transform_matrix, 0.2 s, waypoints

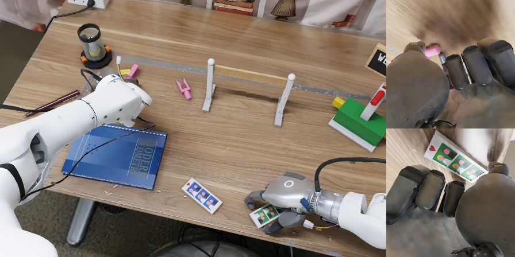R 347 -44 12, -16 19 -97, -77 -63 0, 52, tips -49 -133 237, -47 -194 236, -11 -138 135, 9 -142 131, 21 -151 119. L 668 387 15, 45 -24 -86, 14 97 -20, 31, tips -53 151 229, -52 191 229, -18 148 133, 0 151 127, 13 162 117. Camera 28 57 903, 51 11 -86, 20 -98 0
right matrix: 0.614 -0.774 -0.158 0.347 -0.750 -0.633 0.192 -0.044 -0.248 0.000 -0.969 0.012; gripper: 0.052; thumb: -0.049 -0.133 0.237; index: -0.047 -0.194 0.236; middle: -0.011 -0.138 0.135; ring: 0.009 -0.142 0.131; little: 0.021 -0.151 0.119
left matrix: -0.882 0.141 0.449 0.668 0.033 0.970 -0.241 0.387 -0.469 -0.198 -0.861 0.015; gripper: 0.031; thumb: -0.053 0.151 0.229; index: -0.052 0.191 0.229; middle: -0.018 0.148 0.133; ring: 0.000 0.151 0.127; little: 0.013 0.162 0.117

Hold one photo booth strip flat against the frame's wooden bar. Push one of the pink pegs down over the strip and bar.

right matrix: 0.613 -0.773 -0.161 0.346 -0.749 -0.634 0.192 -0.044 -0.250 0.003 -0.968 0.010; gripper: 0.054; index: -0.046 -0.194 0.236
left matrix: -0.881 0.142 0.452 0.669 0.032 0.970 -0.242 0.386 -0.472 -0.199 -0.859 0.014; gripper: 0.030; index: -0.053 0.191 0.229
